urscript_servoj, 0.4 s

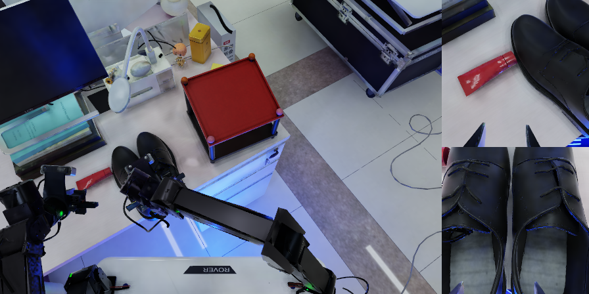R joints 65 121 105 -43 17 28, 261 160 117, 46 31 -83, 55 -83 0, 48. L joints 22 46 48 -52 15 20, 225 344 176, 65 -3 -76, -5 -100 0, 29. Camera -13 -40 908, 46 1 -89, 0 -100 -1
servoj([1.1302, 2.1194, 1.8383, -0.7553, 0.2891, 0.4945]) # right
rq_move(117) # right
servoj([0.3852, 0.8108, 0.8399, -0.9126, 0.2562, 0.3405]) # left
rq_move(170) # left

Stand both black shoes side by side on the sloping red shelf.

servoj([1.1332, 2.1265, 1.8456, -0.7680, 0.3013, 0.5000]) # right
rq_move(120) # right
servoj([0.4028, 0.8196, 0.8410, -0.9034, 0.2823, 0.3605]) # left
rq_move(167) # left
